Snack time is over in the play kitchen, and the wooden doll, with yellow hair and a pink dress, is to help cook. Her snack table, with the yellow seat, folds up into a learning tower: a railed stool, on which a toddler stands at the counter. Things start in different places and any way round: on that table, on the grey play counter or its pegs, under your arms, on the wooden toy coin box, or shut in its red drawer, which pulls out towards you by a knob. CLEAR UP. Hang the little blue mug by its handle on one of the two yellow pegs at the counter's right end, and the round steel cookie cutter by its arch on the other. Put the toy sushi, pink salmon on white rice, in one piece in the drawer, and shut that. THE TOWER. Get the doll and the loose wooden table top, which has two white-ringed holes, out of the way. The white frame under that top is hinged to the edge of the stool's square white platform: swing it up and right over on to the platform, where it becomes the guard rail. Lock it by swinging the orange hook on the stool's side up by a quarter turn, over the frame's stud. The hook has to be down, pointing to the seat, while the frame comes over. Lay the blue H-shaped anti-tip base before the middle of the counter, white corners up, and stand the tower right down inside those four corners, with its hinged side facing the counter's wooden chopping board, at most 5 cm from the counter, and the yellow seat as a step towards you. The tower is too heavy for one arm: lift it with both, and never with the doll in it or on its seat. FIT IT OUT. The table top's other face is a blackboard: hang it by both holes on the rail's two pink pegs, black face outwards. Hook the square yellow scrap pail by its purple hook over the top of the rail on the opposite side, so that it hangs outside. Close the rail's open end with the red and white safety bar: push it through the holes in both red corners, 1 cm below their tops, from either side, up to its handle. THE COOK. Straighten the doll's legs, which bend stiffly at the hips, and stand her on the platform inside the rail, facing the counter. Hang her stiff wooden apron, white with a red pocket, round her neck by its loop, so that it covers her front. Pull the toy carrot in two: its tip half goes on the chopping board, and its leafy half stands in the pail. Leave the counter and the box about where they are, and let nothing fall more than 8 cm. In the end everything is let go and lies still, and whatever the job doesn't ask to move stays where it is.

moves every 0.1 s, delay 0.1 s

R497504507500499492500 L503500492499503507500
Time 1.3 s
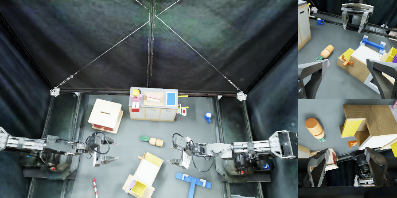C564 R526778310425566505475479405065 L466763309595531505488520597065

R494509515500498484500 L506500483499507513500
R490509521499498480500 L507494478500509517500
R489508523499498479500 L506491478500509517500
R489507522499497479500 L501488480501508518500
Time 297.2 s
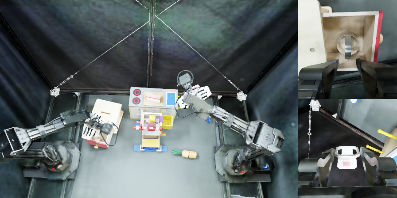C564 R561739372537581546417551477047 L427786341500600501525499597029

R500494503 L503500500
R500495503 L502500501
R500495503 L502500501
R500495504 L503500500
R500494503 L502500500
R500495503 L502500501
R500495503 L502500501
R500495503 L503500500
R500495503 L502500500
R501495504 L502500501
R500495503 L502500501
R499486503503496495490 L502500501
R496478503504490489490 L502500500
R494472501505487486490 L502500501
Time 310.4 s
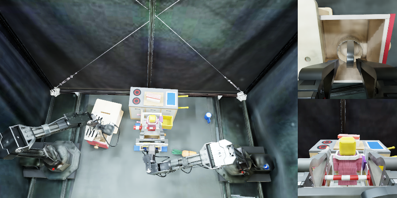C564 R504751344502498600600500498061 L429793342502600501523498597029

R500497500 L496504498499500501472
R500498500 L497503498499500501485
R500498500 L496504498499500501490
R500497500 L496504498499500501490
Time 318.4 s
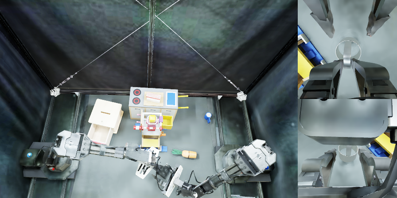C564 R508780290423545545551502586040 L497787297500600500550500587011

R501504501 L501495500
R501504501 L500496500
R501504501 L501495499
R501504502 L500497500
R501505502 L500497500
R501504501 L500497500
R501504502 L500497499
R500503501 L500497500
R500503501 L500497500
R501503501 L500497499
L500497500
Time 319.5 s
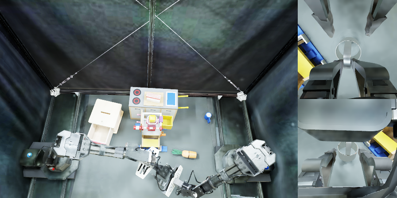C564 R508780291423545545551501586040 L497787297500600500550500587011

R501502501 L500497500
L500497500
L500497500
R501502500 L500497500
L500498500
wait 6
R496504504
R491506506
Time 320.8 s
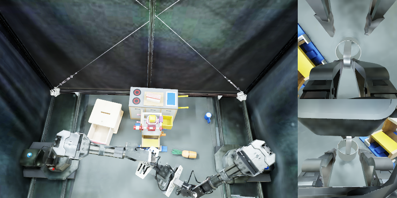C564 R508781291423545545551501586040 L497786297501600500550500587011

R489506507
R491501504
R492500501
R492500501
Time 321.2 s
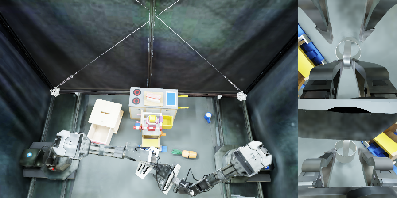C564 R506783293424546546551498586040 L497786297501600500550500587011

R491502502
R490501503
R490502503
R492499502
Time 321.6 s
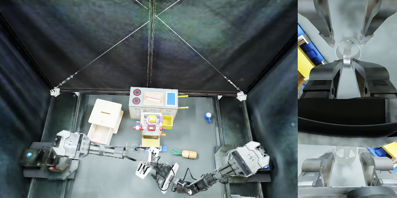C564 R504785294424546546551498586040 L497786297501600500550500587011

R495498500
R496497499
R497497498
R497497499
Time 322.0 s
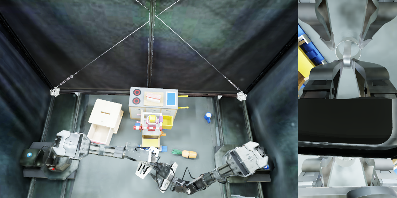C564 R503785295424546546551498586040 L497786297501600500550500587011

R497497499
R497496499
R497496498
R497496498
R498497498
R498497499
R498497499
R498497499
R497497499
R498497499499501502460
R497497499499501502460
R498496499499501502475
R498497499499501502489
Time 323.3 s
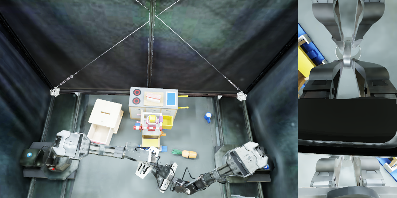C564 R503785295424546546551498586011 L497786297501600500550499586011

R498497499499501502489
R498496499499501502490
R498496499
R498496499
R498496499
R498496499
R498496499
R498496500
R498496499
R498496499
R499496499
R499496500
R499497500
R499497500
R499496500
R499496499 L500500500500500500520
R498497500 L501500500500500500520
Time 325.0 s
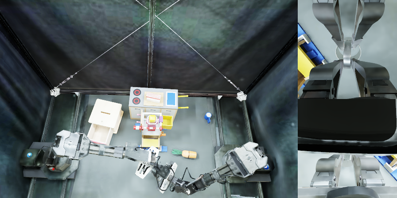C564 R503785295424546546552499586011 L497786297501600500550499586011

R498497500 L501500500500500500515
R499498499
R499499499 L501500502
R499499499
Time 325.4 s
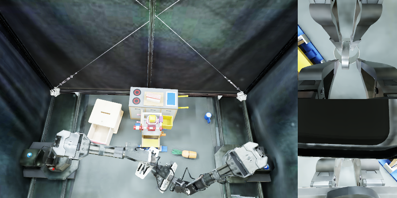C564 R503785295424545547552499585011 L497786296501600500550500587029

R499498499 L500500502
R499499498 L501485502
R499499499 L501472503
R499498499 L502461508500499498500
R499499499 L503456515499498496500
R499499499 L503464517499498496500
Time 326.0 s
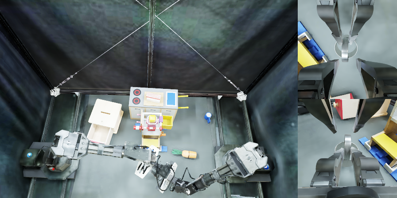C564 R503785295424545547552500585011 L496778297500600499550501586029

R511481508497505499490 L503460532499497494500
R524464517496512498490 L503454544498495492500
R533451525494516498490 L502449552498494491530
R537452526494517497490 L502448555498493490530
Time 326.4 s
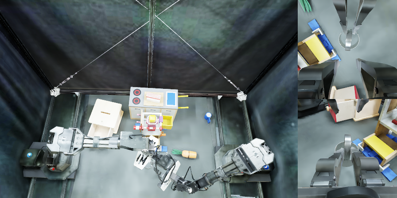C564 R507777299429547552560501580011 L497765306505600497548500588035

R538454525494517496490 L502448554498493490518
R538454526494517496490 L502448552497494490500
R537454528493518497490 L501453555497494490500
R536455531493517498490 L500457559497493490500
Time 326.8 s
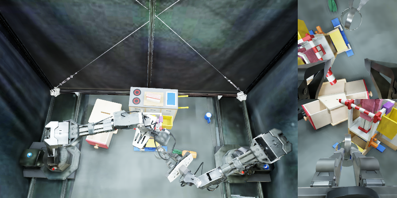C564 R519762307442553562573502568011 L497750321515599494542499591059

R532465530495514498490 L500470556497494491500
R527472527496511499490 L501483551497494492500
R524477525496510498490 L502493547497495493500
R515484517497506499490 L503498533498496496500
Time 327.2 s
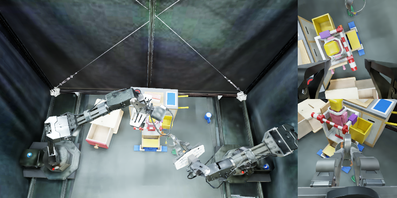C564 R531749318456559568585503552011 L497737338527596492536498593059

R515487518498505499490 L503504535499496496500
R517487522498505499490 L503507538498496495500
R521485528498507499490 L503508547498495493500
R515490521499505499490 L501509539498495495500
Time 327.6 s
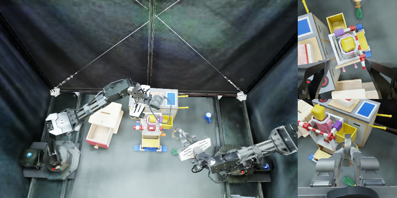C564 R540743327464562570590503543011 L498736351534594490532498595059

R514492520499504499490 L501510537498496495500
R516492523498504499490 L503513538497496495500
R521492531498506499490 L502517544497495495500
R514494523499504499490 L500514538498495496500
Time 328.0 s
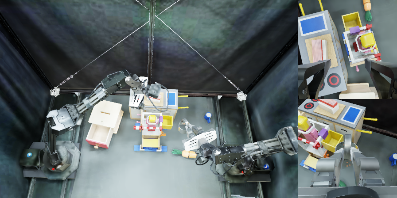C564 R547740336470564571593503537011 L498738362541591489527499596059

R514496522499503498490 L502514535498496495500
R516496524499503498490 L505516535498497494500
R521495531499505498490 L505520539498496494500
R514497523499504499490 L502515532498496496500
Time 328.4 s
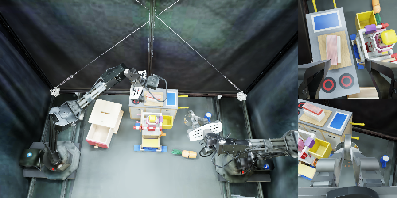C564 R554737345475565572595502530011 L499742373547588489524500597059

R512501523499503499490 L505517520499497498500
R513504526499503498490 L510521511
R518506534499504498490 L514527506
R512506525499503499490 L511523502
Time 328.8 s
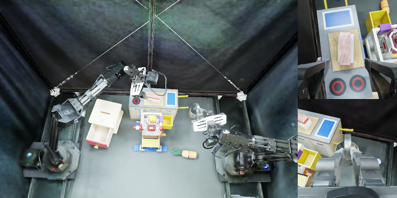C564 R559736353479566572597502526011 L500746379550586490520500598059

R508513524499502499490 L507517500
R506521525 L504510501
R510526532499501498490 L501508502
R506520523 L501508502
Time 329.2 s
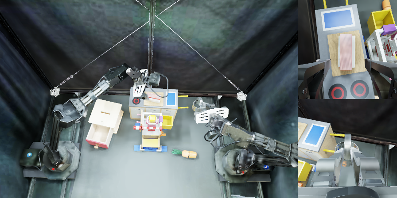C564 R565739364483567572598503521011 L502750379550586490520500598059

R503525521 L501509502
R500532521499498498490 L501507502
R503537526 L501507502
R501528519 L501507502
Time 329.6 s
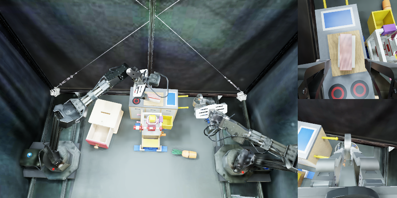C564 R567747372484567572598502519011 L502750379550586490520500598059

R499527517 L501507502
R496528517 L501507502
R498529519 L501506502
R498526516 L500504501
